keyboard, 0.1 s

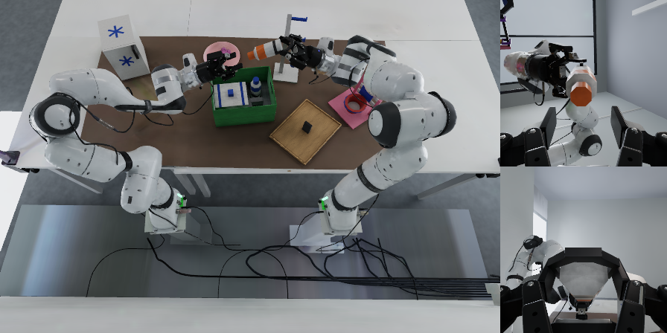R 121 760 759, -88 -47 -6, -7 -1 100, 61. L -41 821 745, 92 -38 9, -37 -93 -4, 61. Camera 1193, 1 93 36, 100 -1 0

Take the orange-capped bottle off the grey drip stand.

R> f2 x40 L> d9 r3 w2 x1
